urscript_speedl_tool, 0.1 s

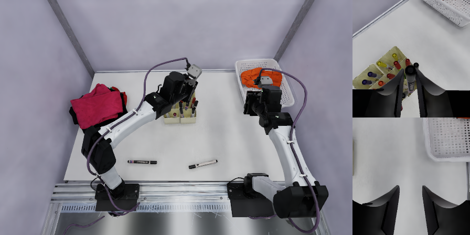R 317 732 487, 1 59 81, 100 -1 0, 34. L 57 685 543, 57 39 72, 77 7 -64, 18. Camera 970, -1 86 51, 100 2 0

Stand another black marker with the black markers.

speedl(in_tool([0.006, -0.002, -0.003, 0.00, 0.03, 0.00]), a=5) # right
rq_move(150) # right
speedl(in_tool([-0.006, 0.007, -0.006, 0.00, 0.00, 0.00]), a=5) # left
rq_move(255) # left
